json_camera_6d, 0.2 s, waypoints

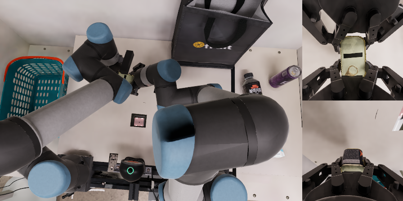R -96 -81 969, -56 7 83, -21 95 -22, 49. L -137 -91 968, 10 43 90, -24 89 -40, 53. Camera 1019, 0 -22 -98
{"right": {"position": [-0.096, -0.081, 0.969], "rotation": [0.804, 0.299, 0.515, -0.214, 0.952, -0.218], "gripper": 0.049}, "left": {"position": [-0.137, -0.091, 0.968], "rotation": [0.966, 0.177, -0.188, -0.239, 0.886, -0.397], "gripper": 0.053}}

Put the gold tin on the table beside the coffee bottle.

{"right": {"position": [-0.086, -0.080, 0.966], "rotation": [0.805, 0.297, 0.514, -0.214, 0.953, -0.216], "gripper": 0.009}, "left": {"position": [-0.139, -0.094, 0.964], "rotation": [0.966, 0.176, -0.187, -0.238, 0.886, -0.397], "gripper": 0.079}}
